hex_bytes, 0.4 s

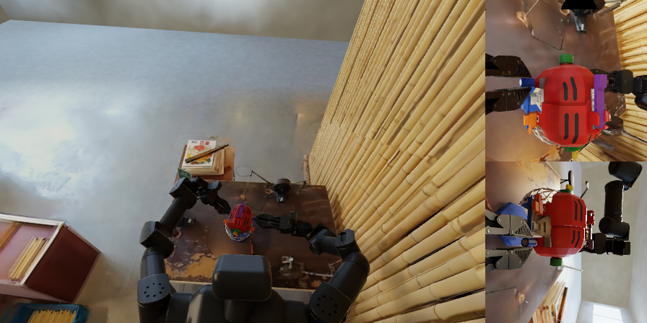R 111 1152 586, -93 23 27, 28 0 96, 17. L -60 1141 635, 64 75 -17, -27 1 -96, 17. Camera 1261, 2 75 66, 100 -2 0

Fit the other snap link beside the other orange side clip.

80A8047FF800800800B917F87F87E88147FD7F0B88
